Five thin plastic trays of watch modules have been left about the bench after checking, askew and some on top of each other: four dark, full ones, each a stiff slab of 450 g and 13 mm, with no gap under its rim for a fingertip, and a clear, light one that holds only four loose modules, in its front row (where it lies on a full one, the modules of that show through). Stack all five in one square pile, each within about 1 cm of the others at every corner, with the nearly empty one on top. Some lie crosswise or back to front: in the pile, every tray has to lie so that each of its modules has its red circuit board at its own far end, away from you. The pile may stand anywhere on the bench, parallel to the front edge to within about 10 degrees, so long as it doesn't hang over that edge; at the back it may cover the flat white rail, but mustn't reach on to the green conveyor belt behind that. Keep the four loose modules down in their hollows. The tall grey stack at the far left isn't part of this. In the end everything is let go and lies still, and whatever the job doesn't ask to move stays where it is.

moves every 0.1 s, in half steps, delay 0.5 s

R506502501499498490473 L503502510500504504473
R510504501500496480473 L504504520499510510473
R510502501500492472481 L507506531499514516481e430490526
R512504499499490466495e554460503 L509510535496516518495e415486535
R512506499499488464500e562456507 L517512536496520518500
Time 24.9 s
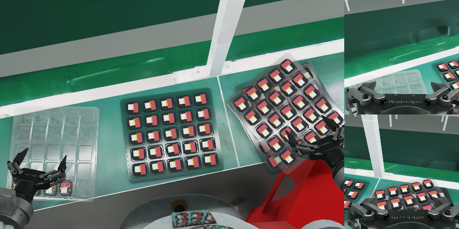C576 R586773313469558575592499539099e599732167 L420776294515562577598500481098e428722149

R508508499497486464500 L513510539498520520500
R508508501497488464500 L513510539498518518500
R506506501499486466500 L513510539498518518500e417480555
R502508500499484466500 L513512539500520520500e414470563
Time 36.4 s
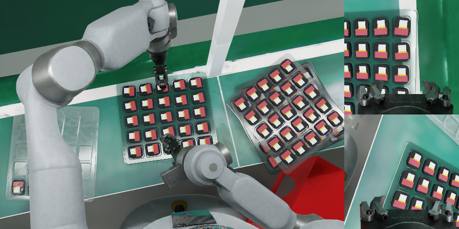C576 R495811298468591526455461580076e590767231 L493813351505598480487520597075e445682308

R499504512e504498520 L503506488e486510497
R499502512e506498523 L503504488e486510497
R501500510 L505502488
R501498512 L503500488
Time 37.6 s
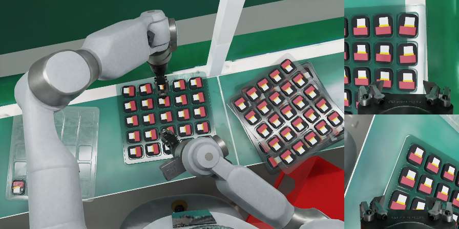C576 R495817301469592524454463581077e590767235 L493819347504598481487519597075e442685308

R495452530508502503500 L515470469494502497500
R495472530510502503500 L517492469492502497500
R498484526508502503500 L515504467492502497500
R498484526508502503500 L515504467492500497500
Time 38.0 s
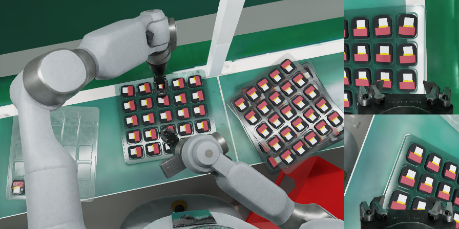C576 R496815302470593522454466582077e590767238 L492815347503598483487518597076e441682308

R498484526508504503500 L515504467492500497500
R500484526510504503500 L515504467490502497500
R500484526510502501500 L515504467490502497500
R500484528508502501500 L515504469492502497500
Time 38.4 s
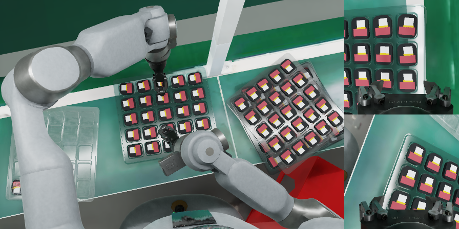C576 R495811302470593521453466582078e590767240 L492811347503599484487517598076e439679307

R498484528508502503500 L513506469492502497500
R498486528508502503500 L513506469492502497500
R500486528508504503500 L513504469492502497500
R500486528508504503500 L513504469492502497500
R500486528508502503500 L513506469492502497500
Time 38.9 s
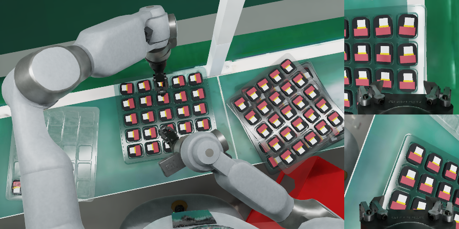C576 R495811302470593522453466582078e590767240 L492810347504598483487517598076e439679307

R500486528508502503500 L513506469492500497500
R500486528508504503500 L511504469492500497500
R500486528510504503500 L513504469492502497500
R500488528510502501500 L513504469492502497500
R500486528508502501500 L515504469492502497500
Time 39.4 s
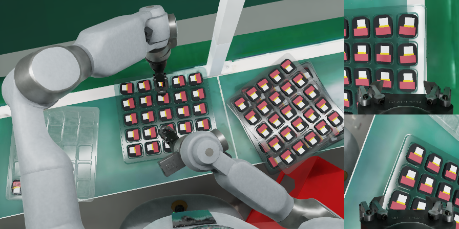C576 R495811302470593521453466582078e590767240 L492810347504598483487517598076e439679307

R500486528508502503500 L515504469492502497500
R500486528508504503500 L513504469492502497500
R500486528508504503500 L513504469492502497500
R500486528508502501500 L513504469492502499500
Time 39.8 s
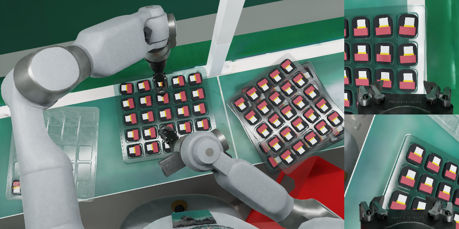C576 R495811302470593522454466582078e590767240 L492810347504598483487517598076e439679307

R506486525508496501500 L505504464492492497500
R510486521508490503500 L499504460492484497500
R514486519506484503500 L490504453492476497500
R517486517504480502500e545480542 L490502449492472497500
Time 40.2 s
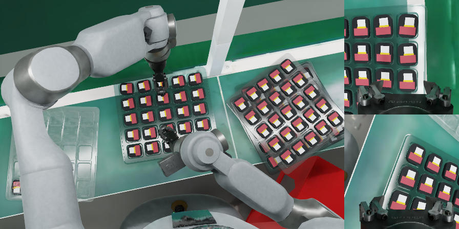C576 R495811302470593522454466582078e590767240 L492810347504598483487517598076e438679307

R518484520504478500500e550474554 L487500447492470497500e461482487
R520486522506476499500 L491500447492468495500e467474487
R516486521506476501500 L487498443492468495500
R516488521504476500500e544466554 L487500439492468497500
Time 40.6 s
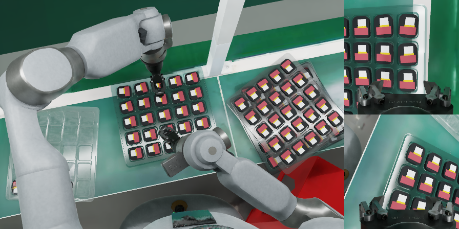C576 R497811300467593517445467577078e594765243 L488811345506598484472517594076e432678306

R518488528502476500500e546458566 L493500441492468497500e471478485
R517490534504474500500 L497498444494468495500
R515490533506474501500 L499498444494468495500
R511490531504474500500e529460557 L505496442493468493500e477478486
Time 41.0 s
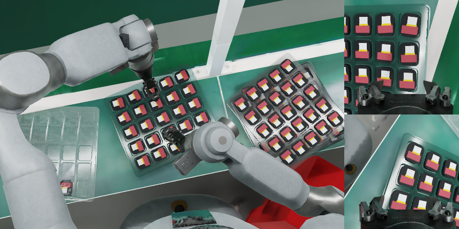C576 R501810299466593510432468566078e602761250 L483810341511598486451518585076e424676303

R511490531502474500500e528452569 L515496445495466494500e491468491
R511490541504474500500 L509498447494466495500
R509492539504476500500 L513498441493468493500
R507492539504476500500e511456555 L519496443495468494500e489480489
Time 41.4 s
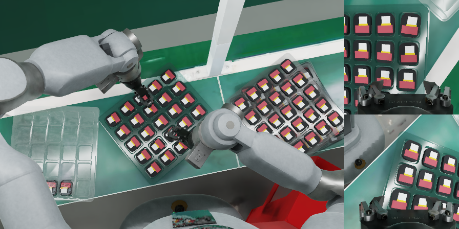C576 R505810301466594501420471552078e608754260 L476811335514598489430517570076e416673299

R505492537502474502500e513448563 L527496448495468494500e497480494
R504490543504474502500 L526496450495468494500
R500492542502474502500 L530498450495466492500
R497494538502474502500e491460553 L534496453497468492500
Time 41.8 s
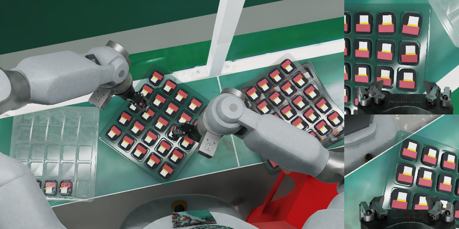C576 R510811304470595493410474535078e612747270 L473811329517598494414518548076e412669295

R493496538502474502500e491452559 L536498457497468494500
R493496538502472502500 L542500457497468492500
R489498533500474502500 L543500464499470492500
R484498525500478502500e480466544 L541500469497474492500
